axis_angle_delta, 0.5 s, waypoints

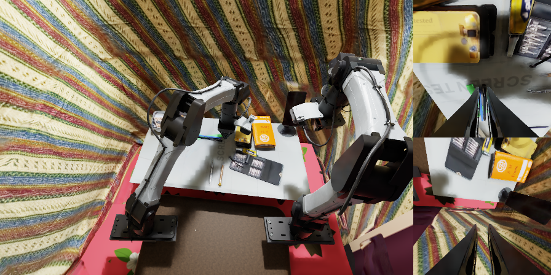R 260 -303 223, 20 -5 -98, 97 14 19, 21. L 372 -28 44, 0 1 -100, -98 18 0, 15. Camera -229 43 746, 64 1 -77, 2 -100 0

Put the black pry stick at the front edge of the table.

right rotation: 0.94 -0.27 0.20 0.1
left position: -0.1 0.5 -2.6; rotation: 0.07 -0.01 1.00 2.6; gripper: 1.4
